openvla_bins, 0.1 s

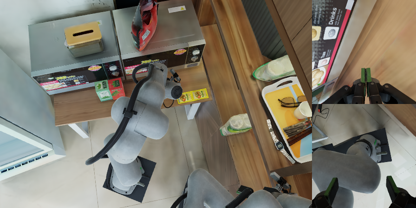R 370 383 1082, -26 18 95, 77 63 9, 86. L -4 -126 1637, -32 -20 93, 62 70 37, 0. Camera 1589, 0 -34 -94

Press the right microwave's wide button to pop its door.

128 128 128 128 128 128 255 139 125 130 133 131 121 0
